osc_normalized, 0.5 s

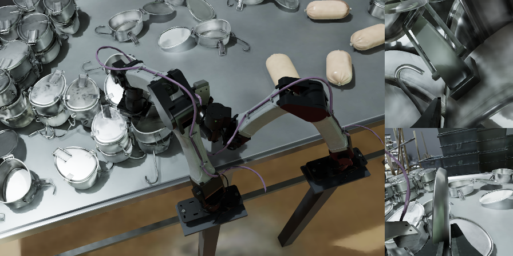R 328 204 235, 98 21 5, 22 -96 -16, 4. L 357 381 98, -3 14 -99, -57 -81 -10, 10. Camera -392 412 1149, 52 -17 -83, -31 -95 0

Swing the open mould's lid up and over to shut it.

[-0.021, 0.073, 0.000, -0.156, -0.081, 0.011, 1.00, 0.009, -0.018, 0.177, -0.008, -0.003, 0.004, 0.54]
